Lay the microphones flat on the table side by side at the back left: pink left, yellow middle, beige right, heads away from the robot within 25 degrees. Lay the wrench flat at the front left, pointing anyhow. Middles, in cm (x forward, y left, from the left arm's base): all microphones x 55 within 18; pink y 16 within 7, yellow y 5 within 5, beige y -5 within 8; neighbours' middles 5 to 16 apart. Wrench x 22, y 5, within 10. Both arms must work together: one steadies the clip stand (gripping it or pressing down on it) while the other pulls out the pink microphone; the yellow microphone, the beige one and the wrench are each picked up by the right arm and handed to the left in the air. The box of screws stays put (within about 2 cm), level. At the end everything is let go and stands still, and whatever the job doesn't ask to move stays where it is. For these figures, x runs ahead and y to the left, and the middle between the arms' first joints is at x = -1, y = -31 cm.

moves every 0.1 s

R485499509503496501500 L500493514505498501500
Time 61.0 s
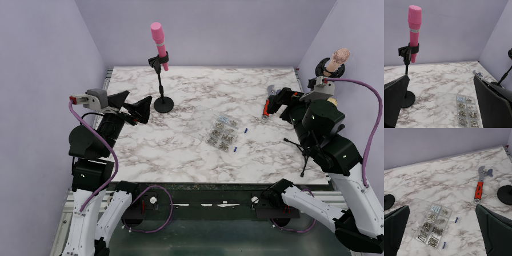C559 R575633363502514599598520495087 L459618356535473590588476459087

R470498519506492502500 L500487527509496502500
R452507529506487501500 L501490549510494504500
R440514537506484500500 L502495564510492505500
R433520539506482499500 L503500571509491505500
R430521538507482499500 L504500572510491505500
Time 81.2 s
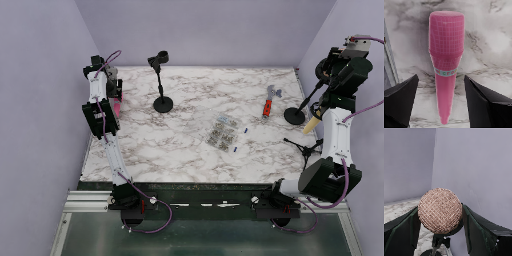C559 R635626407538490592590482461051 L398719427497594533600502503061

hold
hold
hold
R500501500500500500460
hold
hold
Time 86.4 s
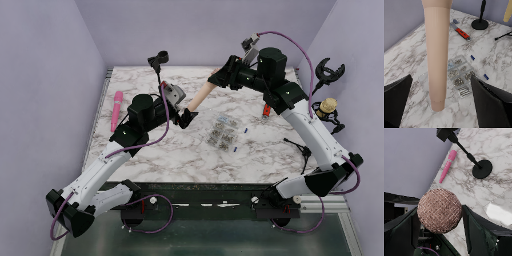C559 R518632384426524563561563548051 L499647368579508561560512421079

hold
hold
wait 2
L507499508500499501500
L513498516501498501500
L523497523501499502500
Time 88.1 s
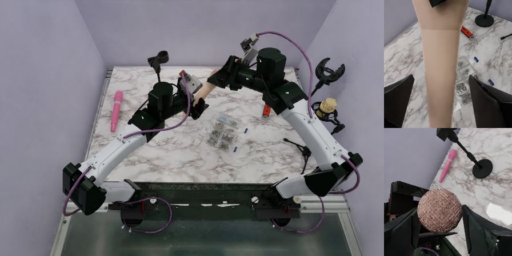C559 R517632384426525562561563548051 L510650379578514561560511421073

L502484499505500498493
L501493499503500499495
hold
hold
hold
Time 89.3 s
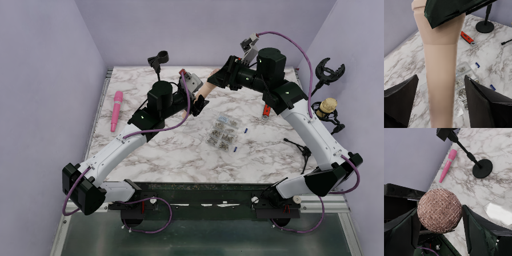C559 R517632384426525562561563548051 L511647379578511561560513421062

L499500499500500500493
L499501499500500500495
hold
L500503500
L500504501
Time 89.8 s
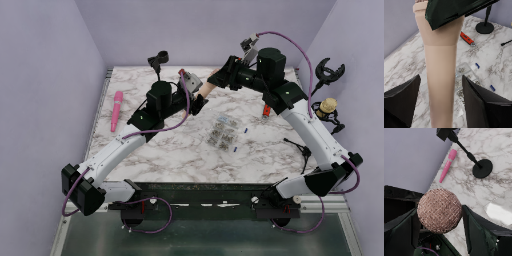C559 R517632384426525562561563548051 L511646378578510561560513421055

L500504501499500501493
L500504501499500501493
L501503500499500501495
L501503500
L500503500
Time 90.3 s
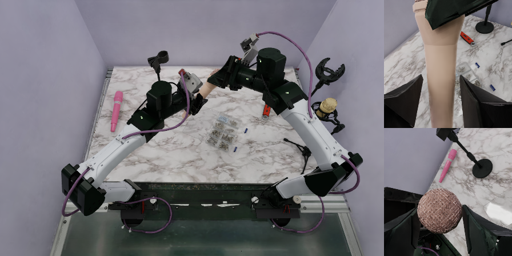C559 R518632383426525562561563548051 L511646378578510561560513421049

L500502501
L500502501500500500480
L500501501500500500480
L501501501500500500485
L501501501500500500495
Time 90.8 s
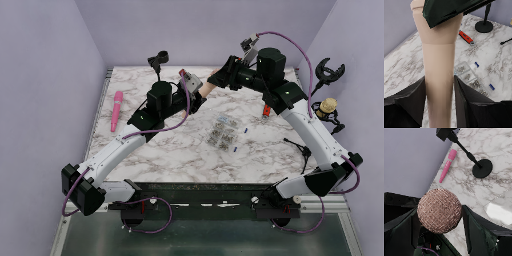C559 R518632384426525562561563548051 L511647378579511561560513421034

L500501501500500500495
L500501501500500500495
L500501501500500500466
hold
hold
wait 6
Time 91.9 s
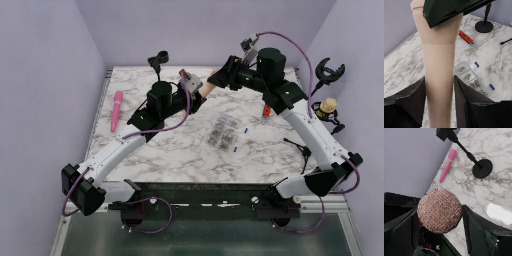C559 R518632384426525562561563548051 L511647378579511561560513421034

R500503498499499499530
R500505496498498498530
R511503485497497498528
R522501474497497497500
R541496463499497497500 L499502499499499500490
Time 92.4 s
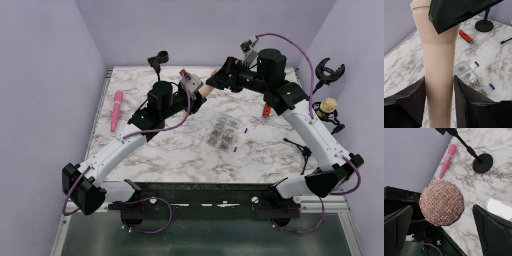C559 R519633380425528560561563547079 L511647378579512561560513421034

R556491455502499496500 L498505498497499501490
R569497458504502493500 L484515501492495502490
R572506463505504490500 L469525505488490503490
R571521472503507486500 L450536508483484504490
R571531478502509483500 L434542510480479505490
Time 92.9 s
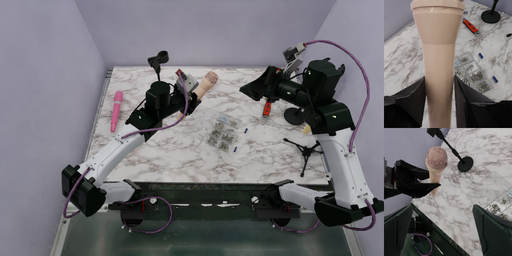C559 R547626367434524571570555546079 L503654381573520566566508425034

R569535482502511482505 L426543509479476504490
R570535483502511481505 L425543507479475504490
R569534483503513480506 L425547505478475504490
R568532483504513480500 L426549504477475504490
R568533484504514479500 L426549504477474504490
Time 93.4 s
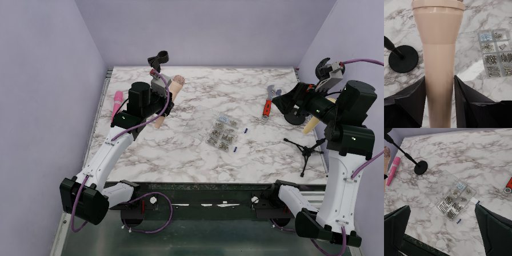C559 R574633363459529586588537530085 L478668386550538577584499446034

R568531485504515479500 L426549504478474504490
R569528486504516479500 L428549509478473503490
R570527487504517479500 L428553515478472503490
R575526487503519480500 L437556527477474503490
R578523487502520480500 L446553536478476503490
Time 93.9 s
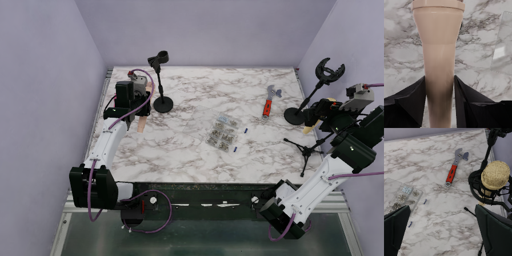C559 R608642355503530595599510494086 L448689394518563575598494482034

R573522494502518483500 L459546549482480503490
R566523501501515486500 L467536559487482504490
R540524516500505493500 L476531563492485504490
R520523526498499497500 L483532563496487504490
R510516522499497498500 L489532548499490504490
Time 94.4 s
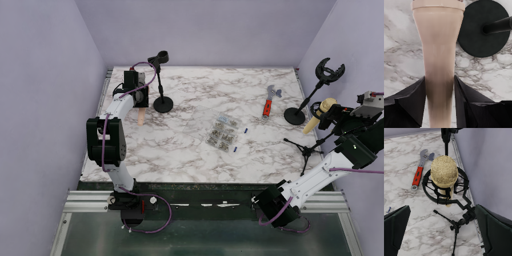C559 R625649356519529594598499480086 L439708413503578562600497499034

R505511514 L494531535501493503490
R508507504 L497525520502495502490
R507506501 L498519514504497501490
R506508501 L499517508503498500490
R504509500499502502500 L500521501
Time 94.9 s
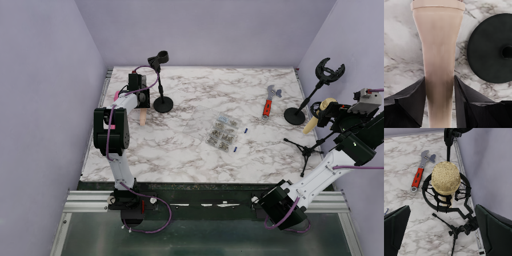C559 R626650360517528594599497484086 L437721421498578562600500504034

R503508500499502502500 L500524497499498500490
R502505499 L500524495497498500490
R501502500 L500515497
L500508498
L500503498
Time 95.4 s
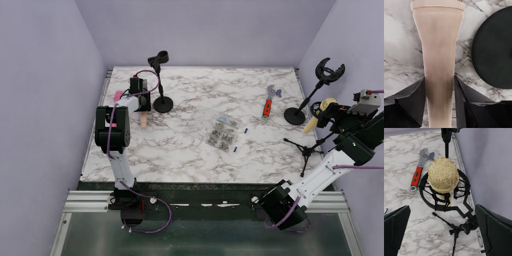C559 R627652360518529594598499482086 L437727420498579561600500504034

L501502498
L501503497
L500503496
L501503496
L501502497
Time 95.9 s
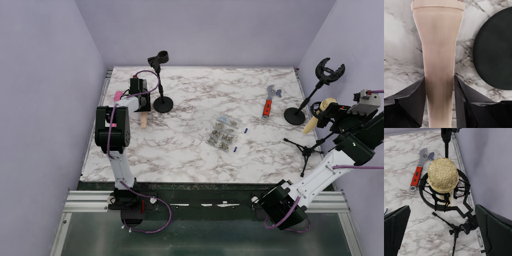C559 R627652360518530594598499482086 L437728420497580561600500505034

L501501498
L501501498
L501501498
L501501498
L501501498
L501501498
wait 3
R508498510501502498500
R515496520503504496500
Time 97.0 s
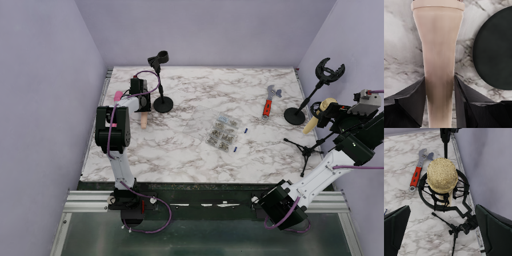C559 R627652361519529594598498481086 L437728420497580560600500506034

R514502532503503496500 L501500499500501500521
R510507540502501497500 L500500499500501500521
R507511536500500500500 L500502495498500500520
R506509530500500500500 L500502494497500500500
R506502517 L500491495
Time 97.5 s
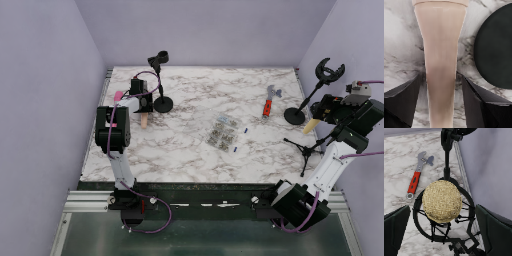C559 R629657373517531594598498483086 L437729419496580560600500506054

R504496509502501498500 L500480495
R503493504502501498493 L500468499499500500500
R502495503502501499493 L500457504502501500500
R501496503502500499490 L500458510505501500500
R500496503501500499495 L500462511507501500500
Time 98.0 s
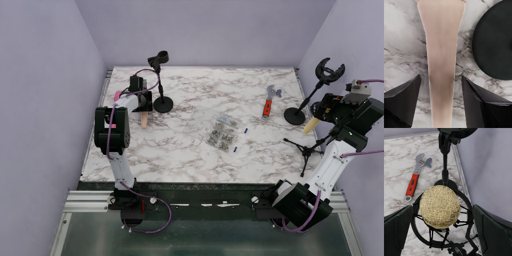C559 R630657374519529594598497482077 L437724418496582557600500506054

R500497503 L500471509505500500500
R499498502 L500478507504500500500
R500498501 L500480508504500500500
R500498500 L500479509505500500500
R500497500501500500495 L500479510505500500500
